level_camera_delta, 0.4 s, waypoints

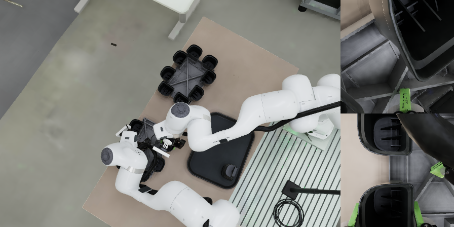R -6 1442 183, -13 96 -25, -89 1 46, 62. L -104 1487 180, 42 88 23, 67 -47 58, 0. Camera 1528, 0 97 23, 100 0 0

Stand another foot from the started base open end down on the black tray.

R499460499502501499459 L500507500500500500499
